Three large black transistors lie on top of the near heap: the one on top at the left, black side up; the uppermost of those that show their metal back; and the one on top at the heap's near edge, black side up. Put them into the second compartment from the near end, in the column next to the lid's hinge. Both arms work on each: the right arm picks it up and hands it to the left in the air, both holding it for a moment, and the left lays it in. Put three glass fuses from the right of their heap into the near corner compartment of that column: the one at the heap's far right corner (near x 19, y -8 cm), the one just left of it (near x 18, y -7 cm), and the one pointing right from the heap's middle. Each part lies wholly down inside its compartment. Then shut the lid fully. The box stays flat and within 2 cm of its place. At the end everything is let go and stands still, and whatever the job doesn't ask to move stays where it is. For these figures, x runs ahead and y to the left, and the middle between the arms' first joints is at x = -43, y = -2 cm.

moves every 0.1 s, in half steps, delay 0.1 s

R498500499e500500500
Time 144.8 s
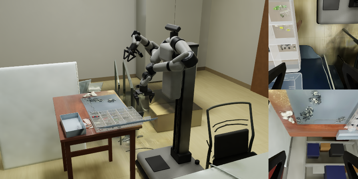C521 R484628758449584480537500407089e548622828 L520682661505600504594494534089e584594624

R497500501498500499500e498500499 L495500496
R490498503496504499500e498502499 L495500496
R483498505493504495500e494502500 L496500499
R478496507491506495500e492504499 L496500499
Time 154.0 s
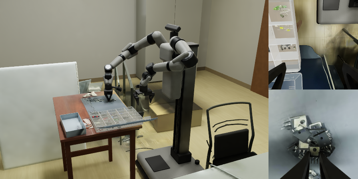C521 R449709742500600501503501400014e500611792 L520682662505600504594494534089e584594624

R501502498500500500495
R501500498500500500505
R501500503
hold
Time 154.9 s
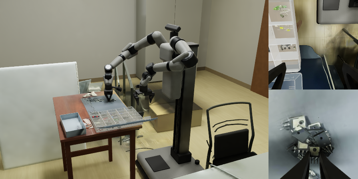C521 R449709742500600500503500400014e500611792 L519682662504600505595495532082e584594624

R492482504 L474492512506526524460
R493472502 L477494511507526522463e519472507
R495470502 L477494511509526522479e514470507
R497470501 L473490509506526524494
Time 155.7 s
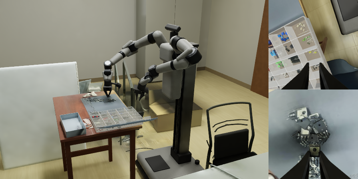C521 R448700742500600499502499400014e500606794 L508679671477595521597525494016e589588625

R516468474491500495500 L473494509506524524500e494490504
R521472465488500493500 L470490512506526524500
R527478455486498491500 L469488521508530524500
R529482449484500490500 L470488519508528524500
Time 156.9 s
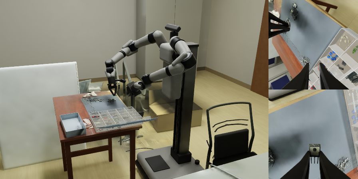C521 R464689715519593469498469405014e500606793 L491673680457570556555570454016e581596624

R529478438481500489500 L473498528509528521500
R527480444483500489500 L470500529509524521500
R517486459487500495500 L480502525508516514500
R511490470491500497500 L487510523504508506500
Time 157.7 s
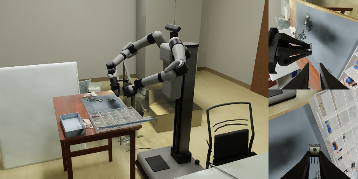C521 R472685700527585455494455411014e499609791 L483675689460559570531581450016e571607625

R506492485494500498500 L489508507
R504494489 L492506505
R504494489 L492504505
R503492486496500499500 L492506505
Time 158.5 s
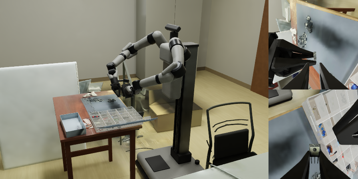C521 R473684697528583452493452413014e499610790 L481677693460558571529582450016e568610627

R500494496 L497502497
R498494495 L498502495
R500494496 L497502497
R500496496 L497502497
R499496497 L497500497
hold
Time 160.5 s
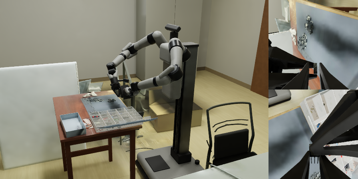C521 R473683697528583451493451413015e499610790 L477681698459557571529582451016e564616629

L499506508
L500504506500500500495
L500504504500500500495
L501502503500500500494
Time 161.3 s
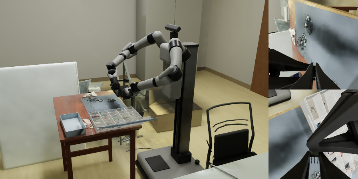C521 R473683697528583451492451413015e499610790 L477683699459557571529582451004e563616629

hold
hold
L498500499500500500506
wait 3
R501500498498500499514
R501500498498500499510
R497500501500500500506
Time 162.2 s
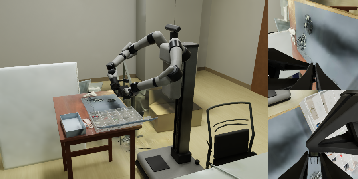C521 R473683696528582451493451413021e499610790 L477683699459557571529582451004e563616629

R492500504
R486492510 L512490492
R479484511 L523480483
R469486527506498502500 L528480464494500498500
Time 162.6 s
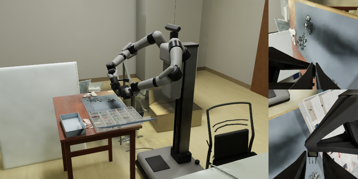C521 R473682696529582450493450414024e498610790 L477682698459557571529582451004e564615628

R461484537508496507500 L531480456489502496500
R462494546510490512500 L529490445478504490500
R468506552513486516500 L525498437469506485500
R471518555517484517500 L520502433465506485500
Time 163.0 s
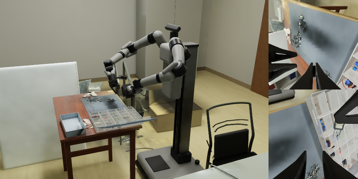C521 R468679702528585455501453412024e498608789 L483679689463566565531575442004e569608626

R476516553518484515500 L518504434465506485500
R474516552517484517500 L518508434465506485500
R474514552515484516500 L517506436467506486500
R476516553515484516500 L519504437468506484500
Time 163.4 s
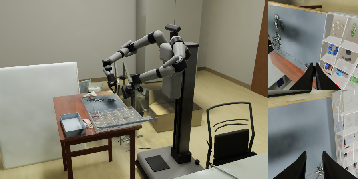C521 R465683712524592468518464409024e498607789 L486680677473583548535555424004e569600626

R474516552517484517500 L520506435466506483500
R476514553515484516500 L517504436465506485500
R474512552515484516500 L516504440467506486500
R476514555515484516500 L516504444467506486500
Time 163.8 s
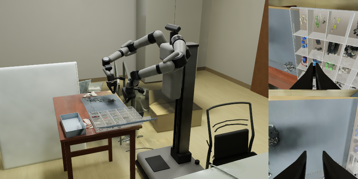C521 R461686722517597481534477409024e498606790 L489681662483595526537530412004e568595627

R479514550513482516500 L517504442468506484500
R482516549513482516500 L517504442468508484500
R483522551515484516500 L515504442467508486500
R485538548514486514500 L518510440465508485500
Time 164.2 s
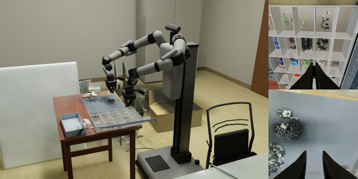C521 R457689731507600493548491413024e498607791 L492682650494600503536505407004e566592628

R485546541511488510500 L515514442467506486500
R493538530507492505500 L509510463480506491500
R500530513 L506520483491504495500
R499526504 L505528487495502496500
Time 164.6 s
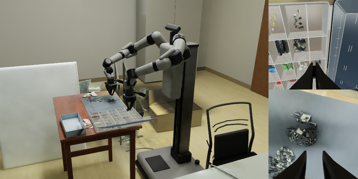C521 R455696738501600500555500417024e499611793 L494685641501599485533486407004e563592630

R497524503 L506532489
R499522502 L508530495
R497518503 L506522496499502497500
R494514504 L503518497
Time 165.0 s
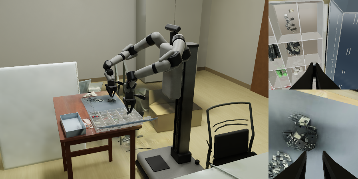C521 R456700738501600500556499417024e499614792 L495689638503598482532482407004e562594630

R493514506e498496495 L503516499
R493512506e498494495 L502514501
R493510506 L503514499
R490506503 L502514501498500499500
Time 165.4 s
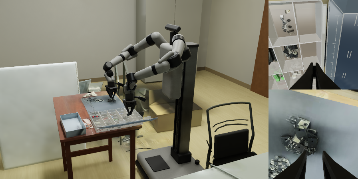C521 R456702738502600500556499417024e499615791 L495692637503598482531481407004e562596630

R492510504 L503514499
R494508504 L500508500
R496506505 L503506499
R496504505 L502504501
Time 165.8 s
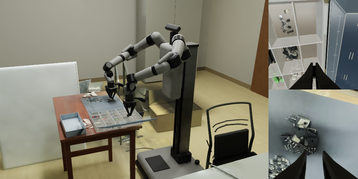C521 R455703738501600500556499417024e499615791 L495693637503598481531481407004e561596630

R495504507 L500504500
R495504507 L500504500
R496504505
R496502505
R497502503
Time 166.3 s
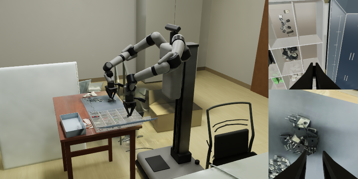C521 R455703738501600500556499417024e499615791 L495694637503598481531481407004e561597630

hold
hold
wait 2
R499510502501504503500 L506520496
R501520503501506503500 L507536492
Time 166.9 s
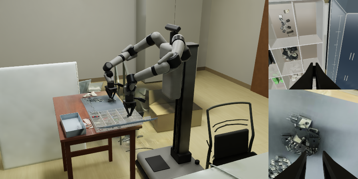C521 R454704738500600500555500416024e499615791 L495694636503598481531481407004e561597630

R503516503 L508534496
R506514502 L504526501
R502510501501502498500 L500522500
R501510503 L501522498
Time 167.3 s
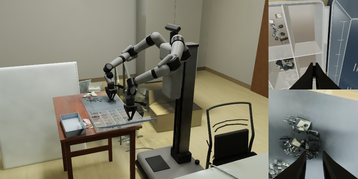C521 R455707739500600500553500415024e499617791 L497700635504598480531480407004e561600630

R501508496 L500518500
R501504496 L497512501
R501504496 L496510500
R501502496 L496508499
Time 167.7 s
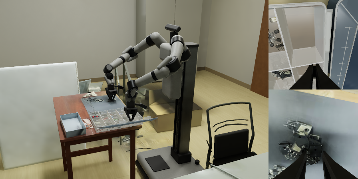C521 R455708739500600501552501415024e499618791 L497704634504598480531480407004e560603630

R501502496 L497508501
R500502496 L497506501
R500502496 L497506501
R500502496 L498508499
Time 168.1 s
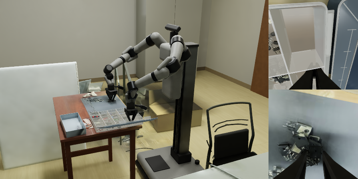C521 R455709739500600501552501415024e499618791 L498706634504598480531480407004e560604630

R499500497499500502495 L499506502
R499498497499500502495 L499502504
R500498500500500500490
R503500499500500500490
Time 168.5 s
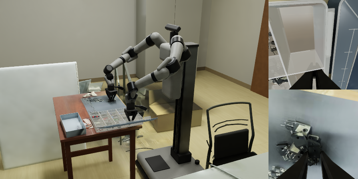C521 R455709739500600500552500415018e499618790 L497707634504598480531480407004e559604630

R503500499500500500492
R501500498500500500493
R500500500500500500495
R499500502500500500495
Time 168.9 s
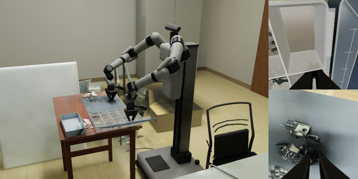C521 R455709738500600500552500415014e499618790 L497707634504598480531480407004e559604630

R500500500500500500505
hold
hold
hold
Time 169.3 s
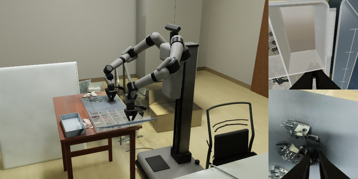C521 R455709738500600500552500415014e499618791 L497707634504598480531480407004e559604630

R497496503 L500500500502500501514
R492492504 L499500502506500502506
R492482504 L497504501511500504500
R497474503 L496508500517500506500
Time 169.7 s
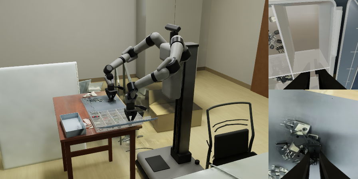C521 R455709738500600500552500415014e499618791 L496707636502599485531485406011e560605630

R496468505 L500504496519500507500
R497468503 L503500499521500506500
R500464500 L506478496512500502500
R504458501 L505458491
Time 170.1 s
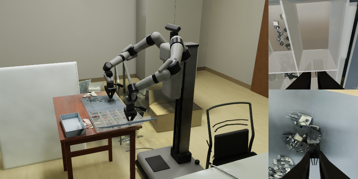C521 R454703738500600499551499414014e499614792 L495708638498600499531500405009e561605629

R505458491498504495500 L502436494499500502500
R509464482494508493500 L496420494500500504500
R508478484496506494500 L501438492
R509484480495510492500 L500452511509496503507
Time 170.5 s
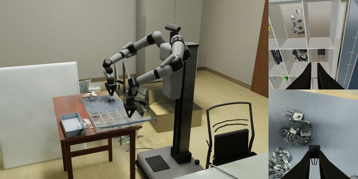C521 R456695735503600496549495413014e499610792 L494696639495600503532505405009e564600628

R514484467492514488500 L496454539521494508507
R510488474494510493500 L498468529517496506505
R512490468492510493500 L492474529518496509500
R518490462489514490500 L488472545527494512500
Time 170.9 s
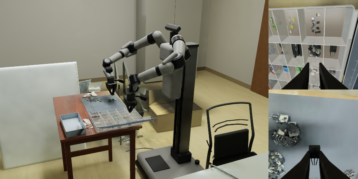C521 R458693730509599490541487410014e499608791 L494689646492599515533517407016e567596627

R521486454488516487500 L486470557531492514500
R519486454488516487500 L484472556531490515500
R520484452488516487500 L487474557533492514500
R518486456488516487500 L488472555533492514500
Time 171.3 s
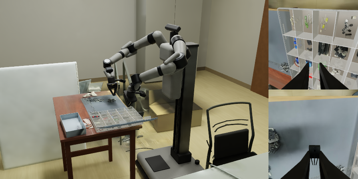C521 R463690720517596479529475408014e498608790 L491684659481591536534541415016e570597626

R521486454488516487500 L484472554531490514500
R524486451488516487500 L486472557531492514500
R526488452488514487500 L486472557531492514500
R522486453486514486500 L486472557531492514500
